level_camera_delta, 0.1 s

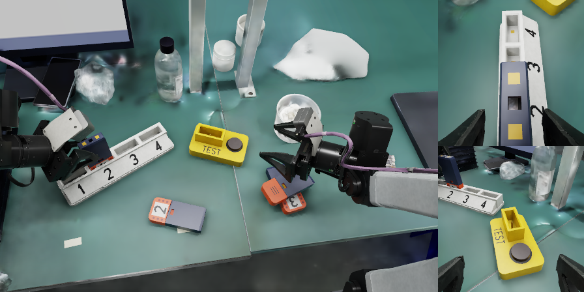R 160 576 359, -86 28 43, 45 1 89, 72. L -223 608 341, 57 69 45, 60 3 -80, 44. Camera 707, 7 86 51, 100 -8 0

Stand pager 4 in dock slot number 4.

R500500500500500500501 L502511501497499502499
